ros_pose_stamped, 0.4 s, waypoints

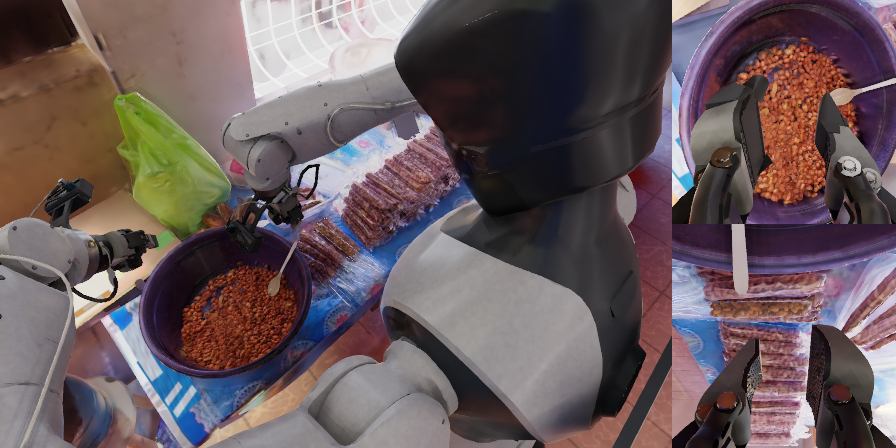R 414 39 161, 2 -19 -98, 100 3 1, 27. L 481 302 257, 38 -54 -75, -39 -83 40, 26. Camera -38 334 814, 45 -43 -78, -69 -72 0
right_pose: {position: {x: 0.4137, y: 0.0391, z: 0.1609}, orientation: {x: 0.694, y: 0.713, z: -0.064, w: 0.073}}
right_gripper: {position: 0.0274}
left_pose: {position: {x: 0.4814, y: 0.3017, z: 0.2566}, orientation: {x: 0.924, y: -0.143, z: 0.247, w: 0.254}}
left_gripper: {position: 0.0264}

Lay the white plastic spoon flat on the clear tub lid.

right_pose: {position: {x: 0.3831, y: 0.0612, z: 0.1471}, orientation: {x: 0.668, y: 0.736, z: -0.070, w: 0.077}}
right_gripper: {position: 0.0264}
left_pose: {position: {x: 0.4816, y: 0.3017, z: 0.2566}, orientation: {x: 0.924, y: -0.142, z: 0.247, w: 0.254}}
left_gripper: {position: 0.0272}
